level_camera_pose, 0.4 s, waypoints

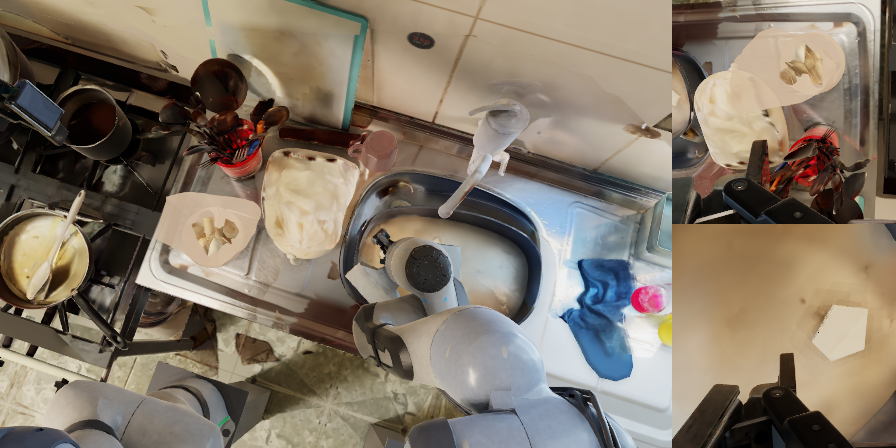R 122 1182 205, -4 97 22, -68 -19 71, 57. L -370 674 272, 19 97 -16, -93 23 30, 88. Camera 1368, 0 97 23, 100 0 0
R530796301496597522432481571057 L408668318519597484407523530088

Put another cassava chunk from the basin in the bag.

R530805304496597522433481572058
